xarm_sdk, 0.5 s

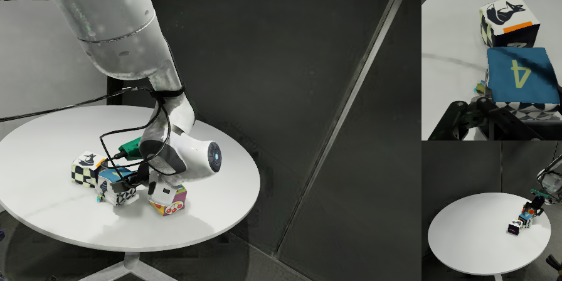R 560 -32 69, 0 79 -62, 100 2 3, 70. Camera 118 -485 540, 82 38 -42, 50 -84 22
arm.set_servo_cartesian([559.8, -32.2, 68.6, 177.6, -51.8, 93.2])
arm.set_gripper_position(678)

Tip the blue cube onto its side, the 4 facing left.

arm.set_servo_cartesian([552.2, -32.6, 89.8, 180.1, -26.1, 90.9])
arm.set_gripper_position(289)
